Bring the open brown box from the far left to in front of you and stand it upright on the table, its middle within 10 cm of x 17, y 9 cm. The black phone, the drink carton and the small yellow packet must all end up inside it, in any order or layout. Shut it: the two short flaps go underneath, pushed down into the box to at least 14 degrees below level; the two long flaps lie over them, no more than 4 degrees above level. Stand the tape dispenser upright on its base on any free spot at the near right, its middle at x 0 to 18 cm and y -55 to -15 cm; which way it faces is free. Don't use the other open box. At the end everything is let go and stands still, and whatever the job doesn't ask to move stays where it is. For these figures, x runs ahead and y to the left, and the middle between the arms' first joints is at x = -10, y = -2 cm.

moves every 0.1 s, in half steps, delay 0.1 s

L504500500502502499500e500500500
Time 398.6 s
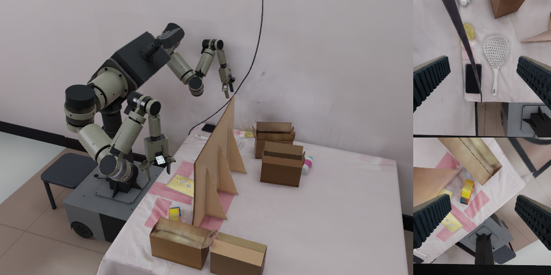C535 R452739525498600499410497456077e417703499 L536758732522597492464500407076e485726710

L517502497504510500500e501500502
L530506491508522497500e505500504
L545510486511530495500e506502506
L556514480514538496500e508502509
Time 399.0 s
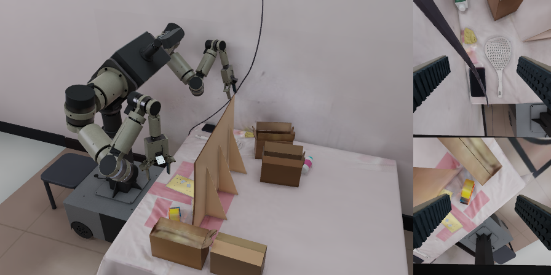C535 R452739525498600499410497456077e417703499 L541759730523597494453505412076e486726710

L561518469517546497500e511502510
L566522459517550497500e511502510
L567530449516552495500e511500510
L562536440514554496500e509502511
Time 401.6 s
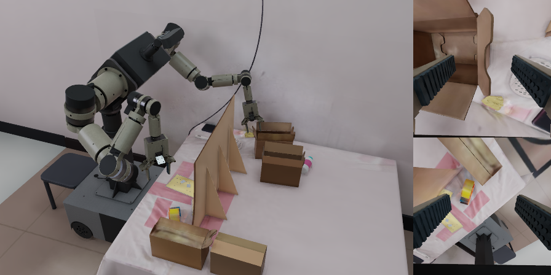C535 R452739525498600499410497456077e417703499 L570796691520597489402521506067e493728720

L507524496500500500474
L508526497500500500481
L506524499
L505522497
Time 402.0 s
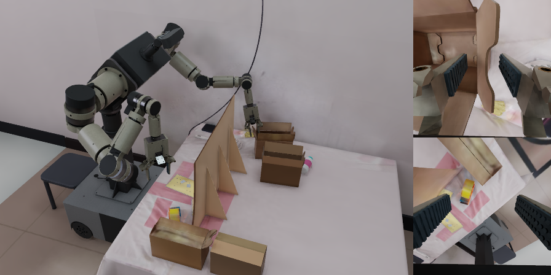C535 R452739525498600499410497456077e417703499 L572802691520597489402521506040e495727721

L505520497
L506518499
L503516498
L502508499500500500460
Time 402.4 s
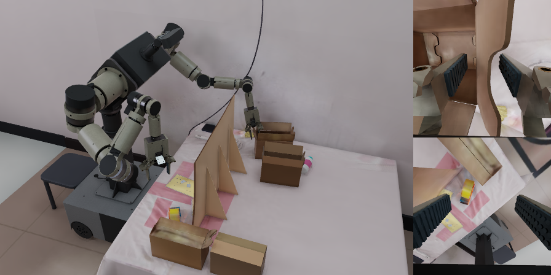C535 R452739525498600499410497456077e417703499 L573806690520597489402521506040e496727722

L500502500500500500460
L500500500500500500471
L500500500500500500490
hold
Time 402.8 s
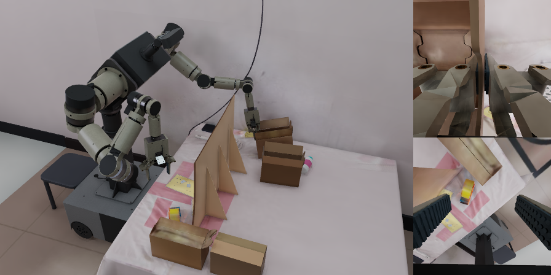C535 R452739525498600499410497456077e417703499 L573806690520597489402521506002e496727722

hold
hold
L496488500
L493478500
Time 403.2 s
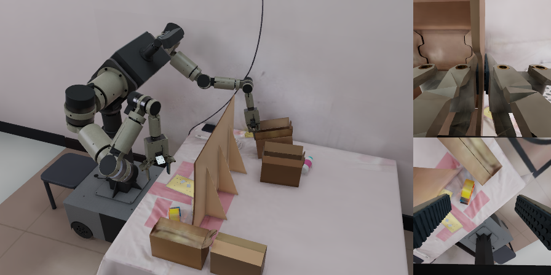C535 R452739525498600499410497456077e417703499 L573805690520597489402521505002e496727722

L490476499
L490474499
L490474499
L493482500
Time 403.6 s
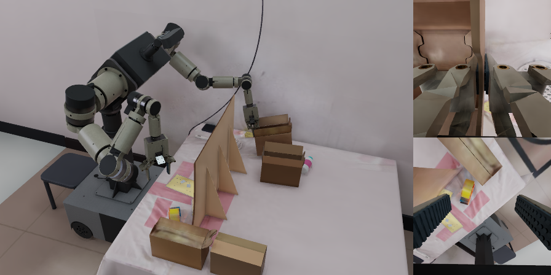C535 R452739525498600499410497456077e417703499 L570799690520597489402521505002e494728720

L497492499
hold
hold
hold
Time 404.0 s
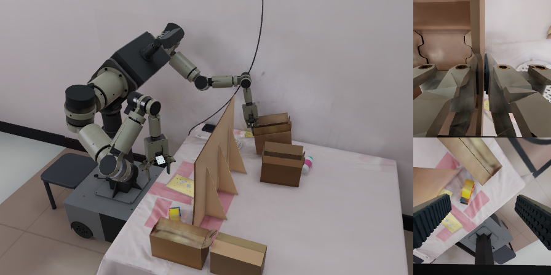C535 R452739525498600499410497456077e417703499 L570798690520597489402521505002e493728720

L498500504e500500500
L493500511501498502499e495506503
L485502521502494503499e489512505
L477500531504490502499e480520505
L468498539504488502499e472528508
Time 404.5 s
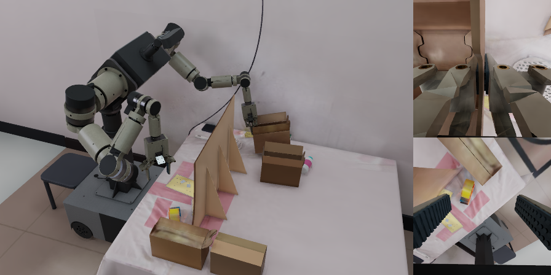C535 R452739525498600499410497456077e417703499 L567798695519598491402519502002e490731721

L460496541502488503499e467532511
L452494544502488503499e463534513
L443492545503488501499e457536515
L435488540503488501499e451536516
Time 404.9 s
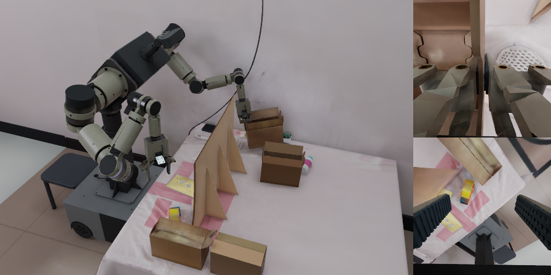C535 R452739525498600499410497456077e417703499 L556796704518598494402518493002e483737723

L426484536502488503499e451534516
L420482531501490502499e449532517
L415480527501492502499e446530519
L412478522e448526518
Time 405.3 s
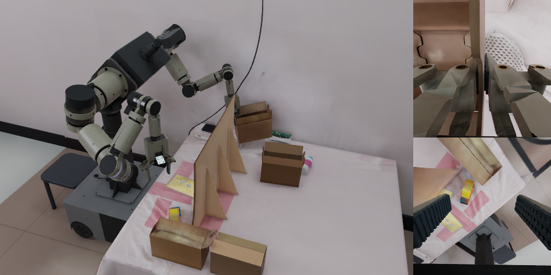C535 R452739525498600499410497456077e417703499 L539792711516599497402516486002e472744727

L412478517498496501499e448524518
L412478514e448520518
L416480509e453516515
L423480508e457514515
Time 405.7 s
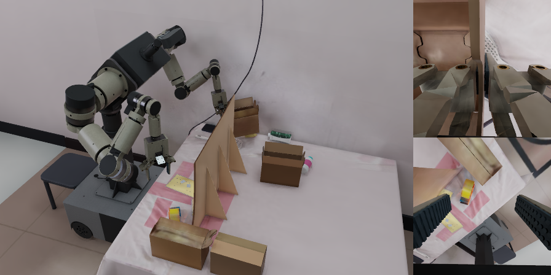C535 R452739525498600499410497456077e417703499 L520787714516599496402515484002e461749730

L430482505498500501499e463510513
L444486504e471508511
L460492504e479504508
L478496502e489502505
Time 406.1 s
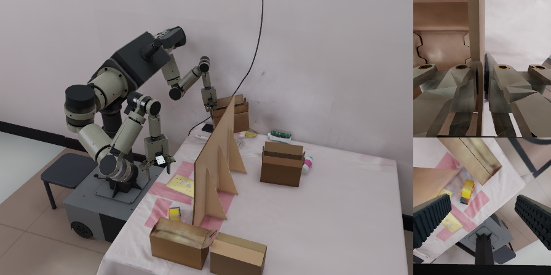C535 R452739525498600499410497456077e417703499 L508784714515599495402514484002e455751733

L491498501e498500501
hold
hold
hold
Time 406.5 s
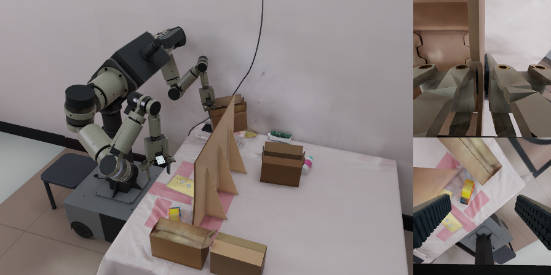C535 R452739525498600499410497456077e417703499 L507784714515599495402514484002e452751733

hold
L469512488500502507499e483502499
L392534459500506519499e430502497
L308546429502510529499e374494494
L262534419501512535499e350480494
L275510430497512533499e366470496
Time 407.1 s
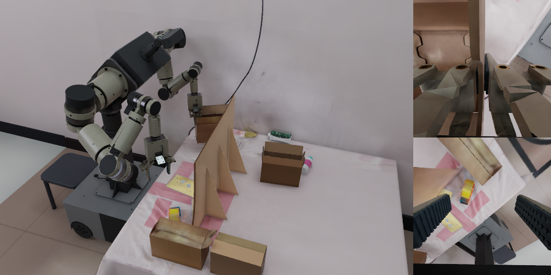C535 R452739525498600499410497456077e417703499 L471791702496600496401495490002e434750732

L349496455496508524499e412474498
L440496483499502510499e466488498
L489498497
hold
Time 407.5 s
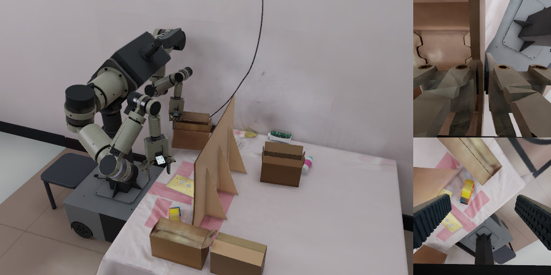C535 R452739525498600499410497456077e417703499 L452791696486599495401485493002e420746732

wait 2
L503502498497504499499e504502502
L511504488496518498499e514508503
L521508477494534494499e531514504
L530512469490548492499e545518508
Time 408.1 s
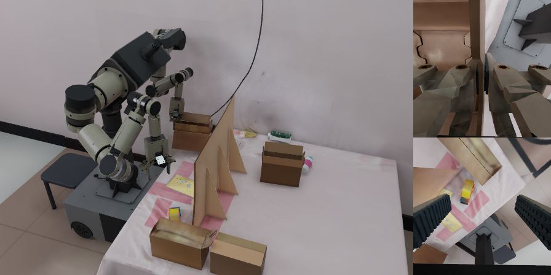C535 R452739525498600499410497456077e417703499 L453791694486599494401486503002e423747732

L537514468491560489499e557520509
L543516466491568489499e572522510
L548520468491574489499e583520512
L554522473493578488499e590514512
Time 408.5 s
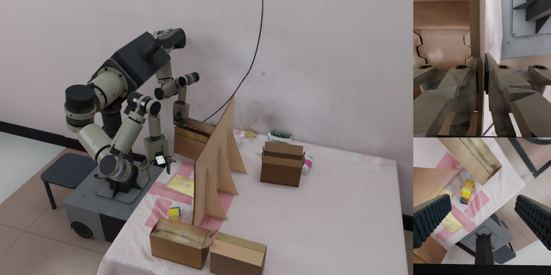C535 R452739525498600499410497456077e417703499 L462795686490599491417497556002e439751734

L557520481496580490499e596508511
L562520490499576491499e600502509
L566518497500572493499e596496511
L566514504502566496499e595488509
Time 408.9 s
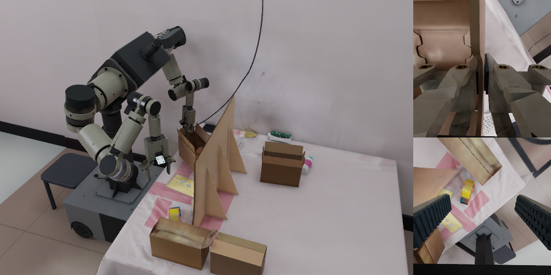C535 R452739525498600499410497456077e417703499 L475799683492600495463502593002e459752737

L565510507503560498499e589484511
L563506510502552499499e580480512
L558502514503542501499e568480512
L548500513503532501499e555480508
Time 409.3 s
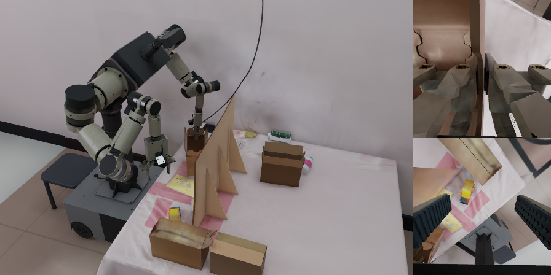C535 R452739525498600499410497456077e417703499 L487801685491600500503500600002e475749739

L536498508501524502499e539484506
L521498508500514500499e524490504
L508498502e508496502
hold
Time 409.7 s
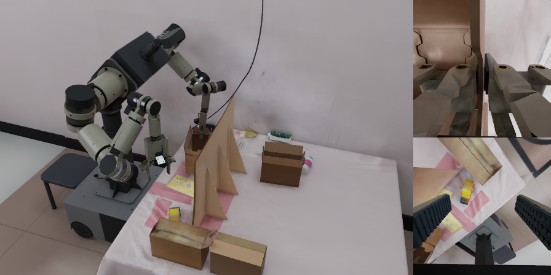C535 R452739525498600499410497456077e417703499 L492801686490600501514500599002e481747740

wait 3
L500512500
L500524500
L499528503
L499520503
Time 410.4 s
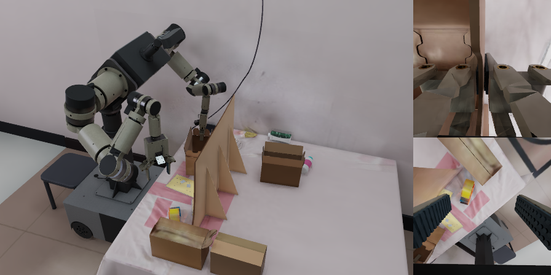C535 R452739525498600499410497456077e417703499 L492804686491600501514500599002e481747741

L498508501501500502515
L500502500501500502515
L500500500500500500512
hold
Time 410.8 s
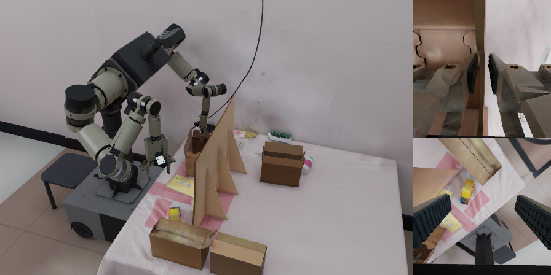C535 R452739525498600499410497456077e417703499 L492806686490599502514500599016e480748741

hold
hold
hold
L502488499500500500514
L502476499500500500514
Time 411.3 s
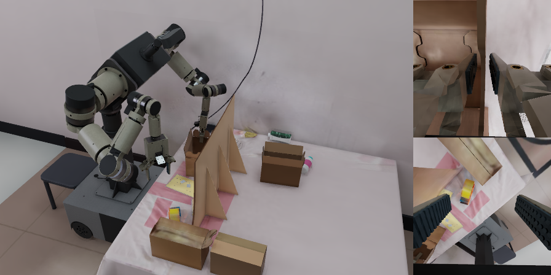C535 R452739525498600499410497456077e417703499 L492805686490599502514500599020e481747741

L503472498500500500510
L504472500
L504472500
L503472498499500498524
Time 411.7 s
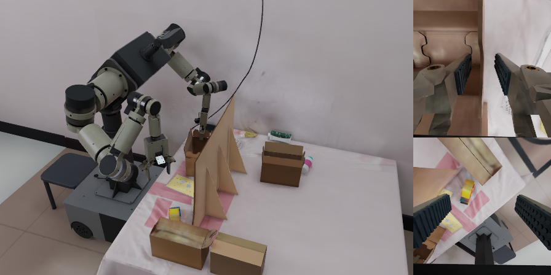C535 R452739525498600499410497456077e417703499 L493799686490599502514499599029e483746739

L503472498499500498524
L503472498500500500516
L505472497
L503482498
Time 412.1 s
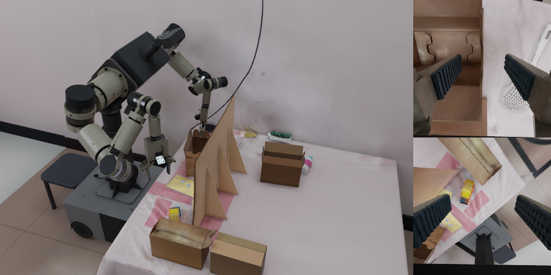C535 R452739525498600499410497456077e417703499 L493793686490599502514499599053e485744738

L502482499499500498523
L503474498500500500523e523486500
L503472498500500500517e527484498
L507472500
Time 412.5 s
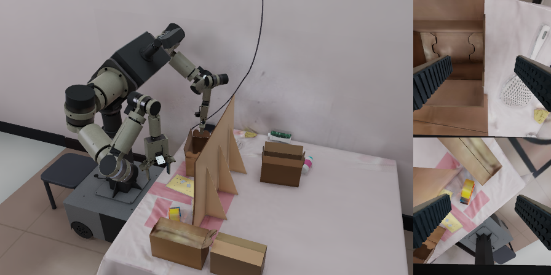C535 R452739525498600499410497456077e417703499 L494788686490599502515499599076e488742736

L504482500
L502494499
hold
hold
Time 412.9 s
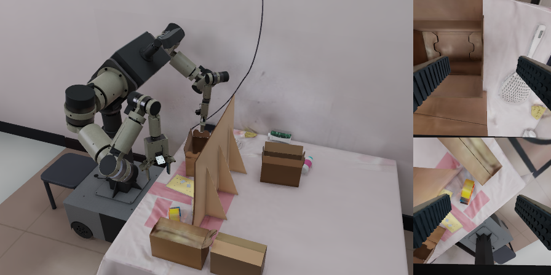C535 R452739525498600499410497456077e417703499 L494786686490600502515499599076e489742736

hold
L502498496497494499500e496502500
L514496492494480494500e485508498
L526492489491464489500e471516495
L535488492489450486500e460518492
L540486504489438486500e454520493
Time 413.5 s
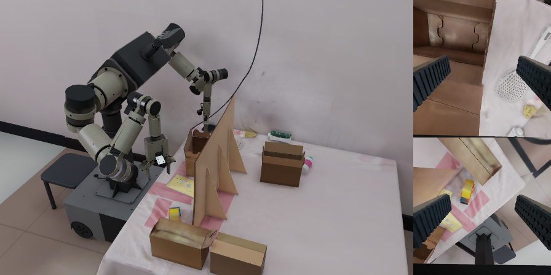C535 R452739525498600499410497456077e417703499 L500784684499600494488506599076e484744735

L541488517491434489500e452518495
L537492529493438493500e456516494
L527496533495450496500e464512499
L516500523496470498500e478508499
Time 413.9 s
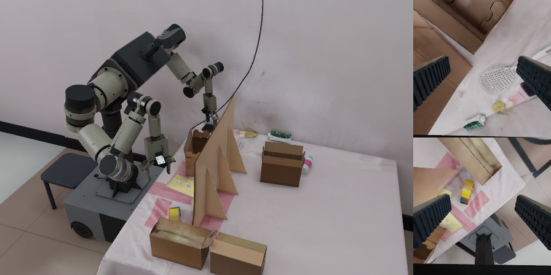C535 R452739525498600499410497456077e417703499 L508782689509599491450512586076e476747734

L506500510497488499500e491504501
hold
hold
hold
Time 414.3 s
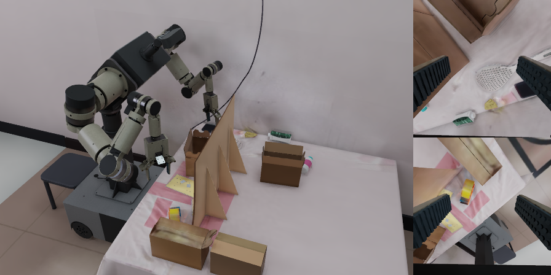C535 R452739525498600499410497456077e417703499 L510782691510599490442514580076e474748735

hold
L511510510503494501500e498500501
L541538540508478502500e496504509
L572572585518460503500e493506519
L581598634528450504500e490508525
L568614674536450506500e488510531
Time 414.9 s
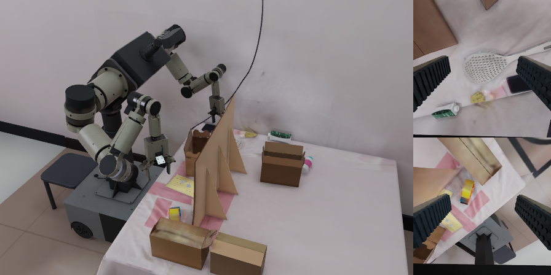C535 R452739525498600499410497456077e417703499 L524796709510599506423504563076e472749738

L541614698542456507500e488510533
L512598695542466507500e487508532
L495574659535478507500e489506523
L489542596522488505500e492504514
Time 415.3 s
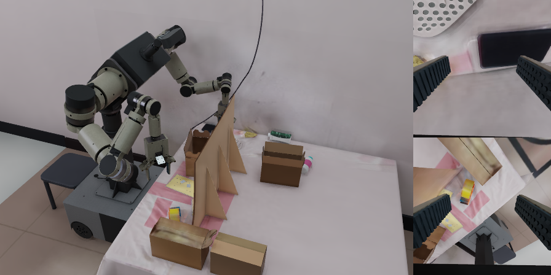C535 R452739525498600499410497456077e417703499 L529815745501594534410487541076e471750743

L493516535507496503500e497502507
L498502508
L498500501
hold
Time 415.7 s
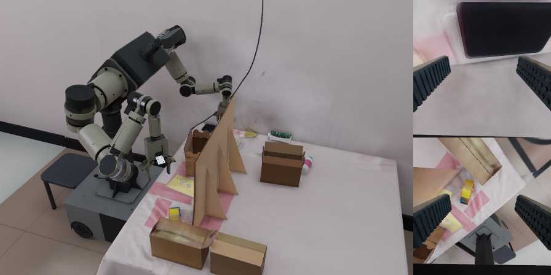C535 R452739525498600499410497456077e417703499 L528819753498592540409483537076e470751745

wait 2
L504514502e502500499
L508548509e501500497
L506572513500502500500e499500498
L499560510e499500498
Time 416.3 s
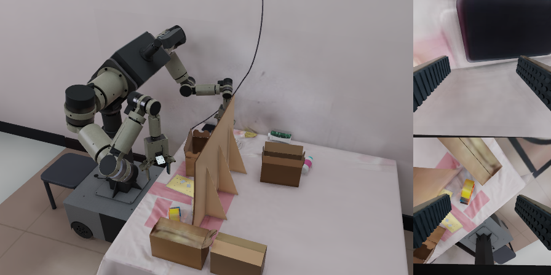C535 R452739525498600499410497456077e417703499 L529826754499592540409483538076e470750744

L496526505e500500500
L497504499
hold
hold
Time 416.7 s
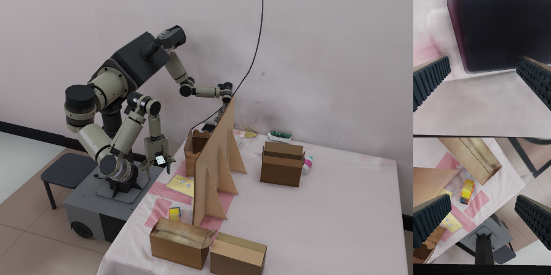C535 R452739525498600499410497456077e417703499 L529831755499592539409483538076e469751744

hold
L500500500500500500495
L500500500500500500495
L500500500500500500495
L500500500500500500495
L500500500500500500495
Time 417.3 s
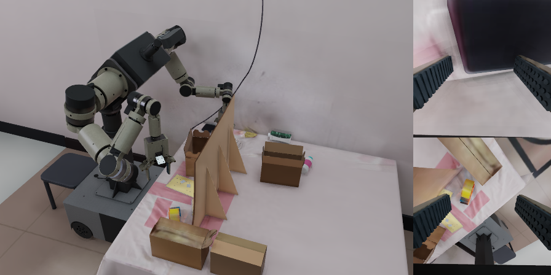C535 R452739525498600499410497456077e417703499 L529831755499592539409483538071e469751744

L500500500500500500495
L500500500500500500495
L500500500500500500495
L500500500500500500495
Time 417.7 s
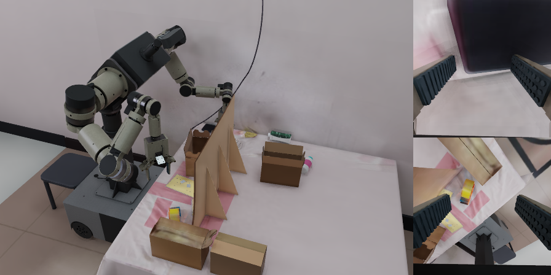C535 R452739525498600499410497456077e417703499 L529831755499592539409483538064e469751744

L500500500500500500495
L500500500500500500495
L500500500500500500495
L500500500500500500495
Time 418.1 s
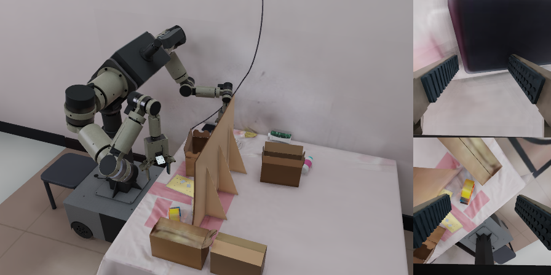C535 R452739525498600499410497456077e417703499 L529831755499592539409483538060e469751744

L500500500500500500495
L500500500500500500508
hold
hold
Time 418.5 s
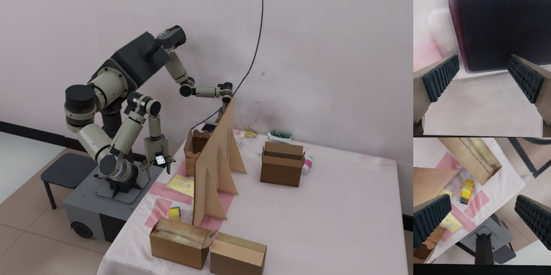C535 R452739525498600499410497456077e417703499 L529831755499592539409483538059e469751744

hold
L489500505500498500514
L477500509500498500505
L473502510
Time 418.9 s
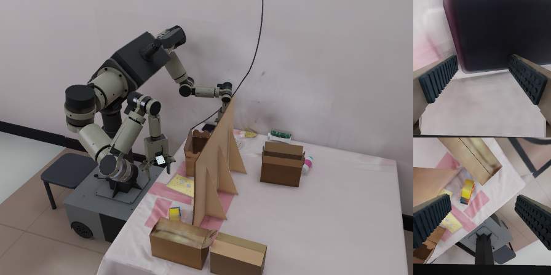C535 R452739525498600499410497456077e417703499 L528831756499592539409483537065e468751745

L473502510
L473500510501498502500
L472500508
L472500508
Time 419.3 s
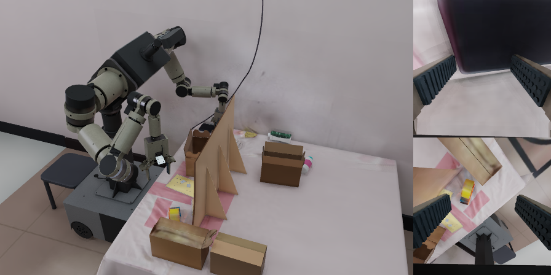C535 R452739525498600499410497456077e417703499 L521831758498592540408482536065e462753747

L473502510
L475502509500498500500
L475500509
L472500508500496500500
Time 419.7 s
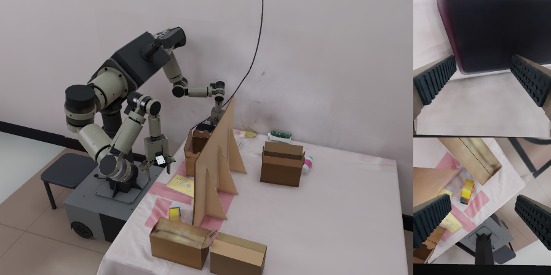C535 R452739525498600499410497456077e417703499 L516831760498592540408483535065e457753748

L472500508
L472500508
L473500510500498500500
L484502505
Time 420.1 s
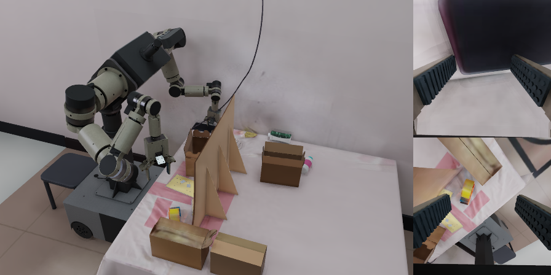C535 R452739525498600499410497456077e417703499 L511831761497592540407483534065e452754750

L484502505
L476500508500498500500
L472500508500496500500
L474500507
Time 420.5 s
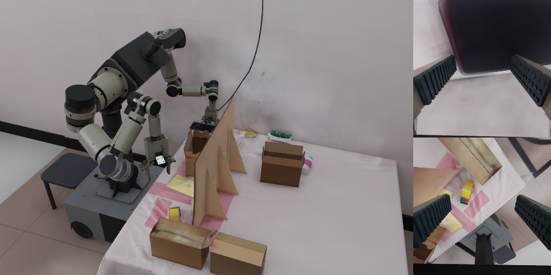C535 R452739525498600499410497456077e417703499 L506831763497592540407483532065e448754751

L476500508500498500500
L478500506
L480502505500498500500
L483502506
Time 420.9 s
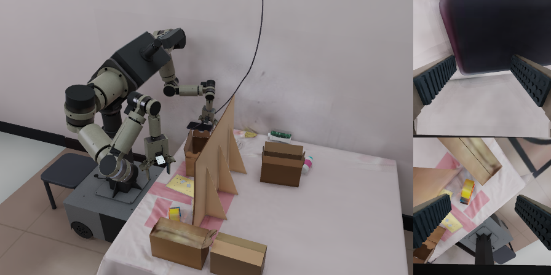C535 R452739525498600499410497456077e417703499 L501831764496592540406483530065e443754752

L490500504
L498488501500498500511
L500476500500498500511
L502472499500500500508
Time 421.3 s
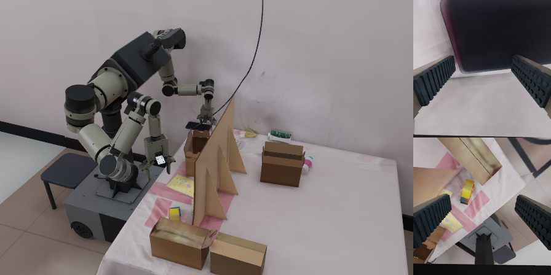C535 R452739525498600499410497456077e417703499 L500829765496592540406483529070e442754753

L502472499
L502472499
L500484500
hold
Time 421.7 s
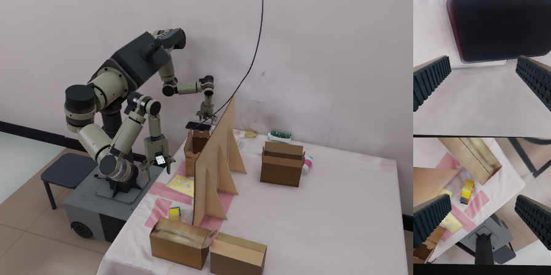C535 R452739525498600499410497456077e417703499 L500824765496592540406483529075e442754752

hold
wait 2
L489502497503506505500e496500498
L459504488509524515500e483500492
L424504476517544527500e463498483
